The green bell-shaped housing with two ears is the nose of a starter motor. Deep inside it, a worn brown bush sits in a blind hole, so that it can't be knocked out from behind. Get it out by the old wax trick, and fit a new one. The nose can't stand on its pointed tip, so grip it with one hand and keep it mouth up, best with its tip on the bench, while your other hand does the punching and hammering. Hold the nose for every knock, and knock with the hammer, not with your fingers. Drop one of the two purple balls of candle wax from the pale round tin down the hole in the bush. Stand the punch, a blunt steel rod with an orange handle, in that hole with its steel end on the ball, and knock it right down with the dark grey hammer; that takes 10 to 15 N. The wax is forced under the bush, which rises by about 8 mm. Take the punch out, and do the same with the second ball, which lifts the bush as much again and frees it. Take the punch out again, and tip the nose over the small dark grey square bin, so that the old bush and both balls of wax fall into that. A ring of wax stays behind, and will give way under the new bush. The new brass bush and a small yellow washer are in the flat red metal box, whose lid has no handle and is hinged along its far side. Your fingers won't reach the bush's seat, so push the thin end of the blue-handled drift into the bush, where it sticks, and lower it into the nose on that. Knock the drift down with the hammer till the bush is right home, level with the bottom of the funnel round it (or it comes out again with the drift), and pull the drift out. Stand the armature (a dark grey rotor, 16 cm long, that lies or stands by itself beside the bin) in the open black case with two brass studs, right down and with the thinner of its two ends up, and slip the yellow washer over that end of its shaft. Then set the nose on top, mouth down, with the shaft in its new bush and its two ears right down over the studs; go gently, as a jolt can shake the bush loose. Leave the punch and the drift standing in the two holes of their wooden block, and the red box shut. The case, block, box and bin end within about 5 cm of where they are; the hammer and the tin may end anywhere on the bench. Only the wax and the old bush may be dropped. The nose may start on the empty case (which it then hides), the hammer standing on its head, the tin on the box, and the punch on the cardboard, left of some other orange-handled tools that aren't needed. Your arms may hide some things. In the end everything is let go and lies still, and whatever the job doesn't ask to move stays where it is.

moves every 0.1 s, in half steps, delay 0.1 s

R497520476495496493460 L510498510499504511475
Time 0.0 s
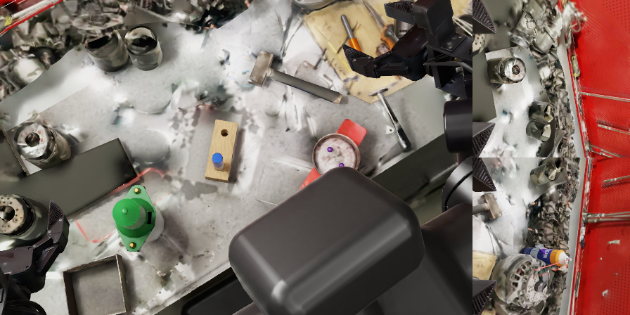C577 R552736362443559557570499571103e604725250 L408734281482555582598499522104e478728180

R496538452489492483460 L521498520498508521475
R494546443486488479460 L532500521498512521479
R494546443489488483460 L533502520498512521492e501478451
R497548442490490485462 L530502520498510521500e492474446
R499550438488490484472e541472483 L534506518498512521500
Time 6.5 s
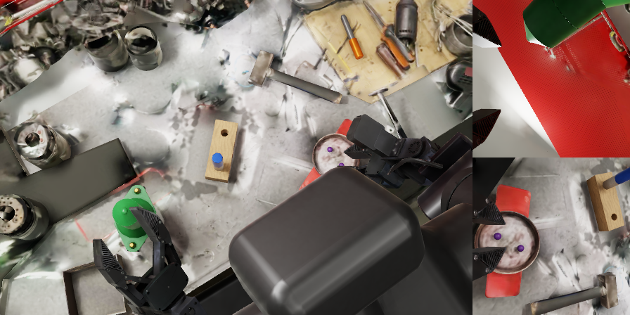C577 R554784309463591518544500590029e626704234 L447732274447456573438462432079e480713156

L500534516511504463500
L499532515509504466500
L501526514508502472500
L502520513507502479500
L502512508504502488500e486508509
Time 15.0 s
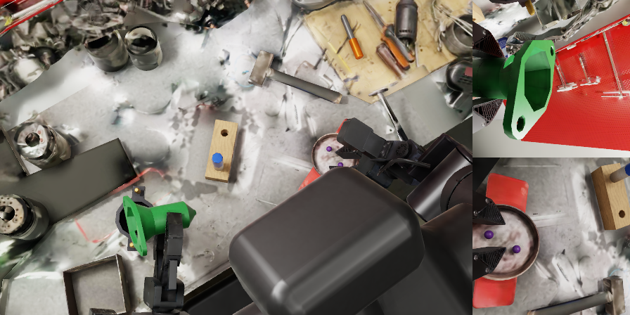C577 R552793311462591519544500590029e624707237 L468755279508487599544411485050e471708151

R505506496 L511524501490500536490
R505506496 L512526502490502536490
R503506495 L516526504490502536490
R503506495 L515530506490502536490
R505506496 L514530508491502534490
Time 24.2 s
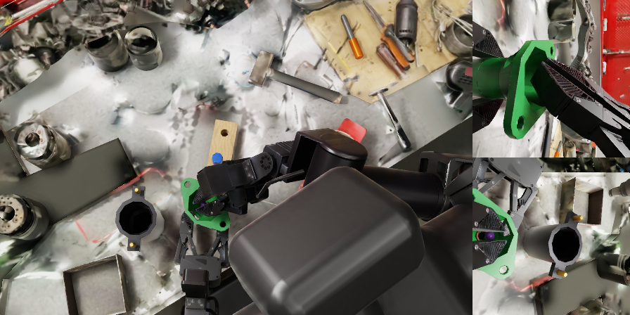C577 R480776285442579480468500595010e597727279 L482793289505525597600499495050e477721167

R502516501
R502514501
R502508501
hold
hold
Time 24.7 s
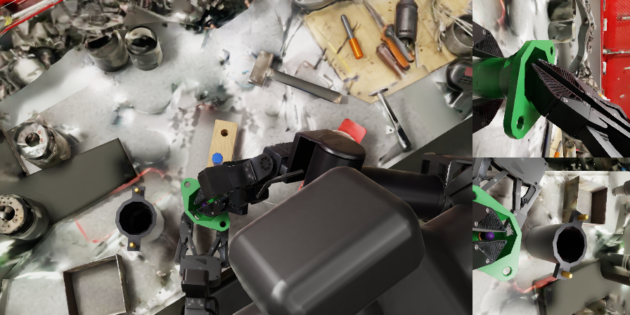C577 R480778285442579480468500595010e597727278 L482793289505525597600499495050e477721167

hold
R500500500500500500514
R500500500500500500513
R500500500500500500510
hold
R503496499
R503490499
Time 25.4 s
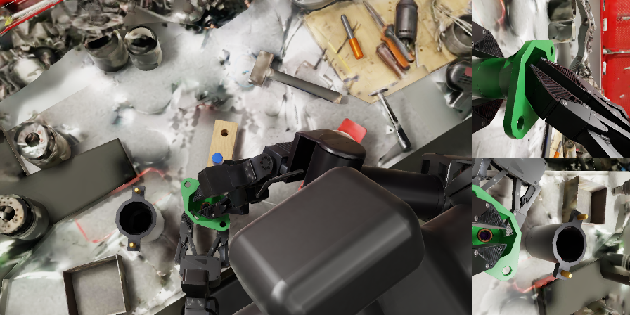C577 R480778285442579481468500595021e598726280 L482793289505525597600499495050e477721167

R509456509502496501500
R516426520506494501500
R530444541516490504500
R543476548519484503500
R555494554519484499500
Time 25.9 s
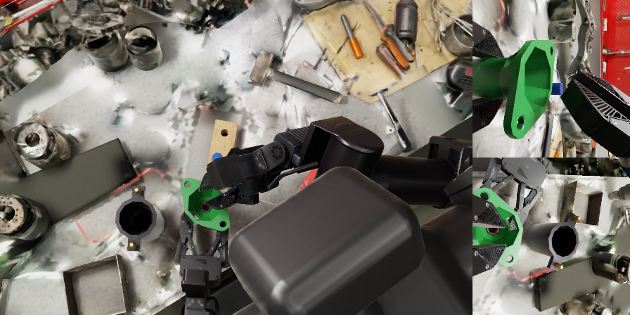C577 R486768291443580482461492592021e603723286 L482793289505525597600499495050e477721167

R534494534512490499500
R535498532513490498500
R545498540517486498500
R550498551520486497500
R551498550520484497500
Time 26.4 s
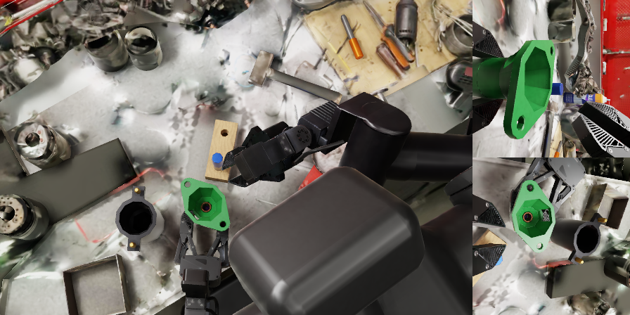C577 R497767302446583488450480584021e615713293 L482793289505525597600499495050e477721167

R554500551522482496500
R548502546521486495500
R548504546520486492500
R550504551524484493500
R542504545519486494500
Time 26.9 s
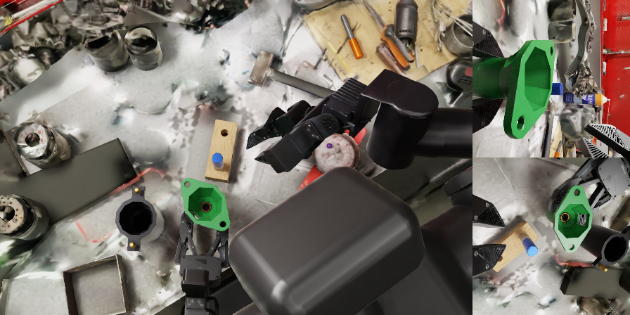C577 R509767313450587497437467571021e625701298 L482793289505525597600499495050e477721167

R544506541518486492500
R550506551524484490500
R539504541520486492500
R538506543520486492500
R546508550524482490500
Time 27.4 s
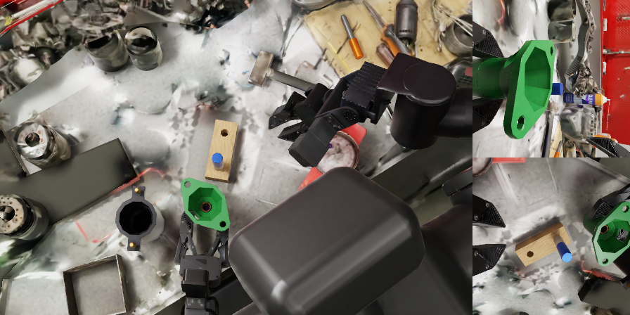C577 R519768323456589505426460555021e630690302 L482793289505525597600499495050e477721167

R537508540518488492500
R536510539518488492500
R544514546522482489500
R537510538516488491500
R537512538516488491500
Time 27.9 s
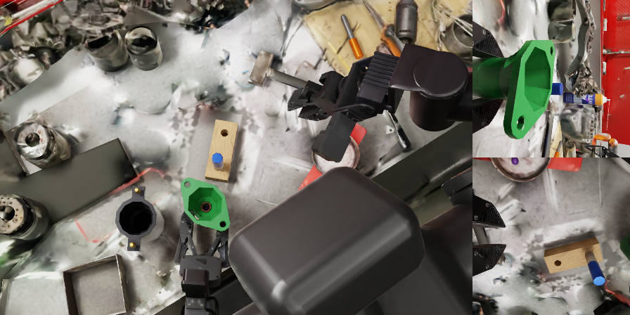C577 R529771334462591516417459538021e633681305 L482793289505525597600499495050e477721167

R542516545522482489500
R537514538516488491500
R535514537516486491500
R541518547523482487500
R535516537516488488500e504498497
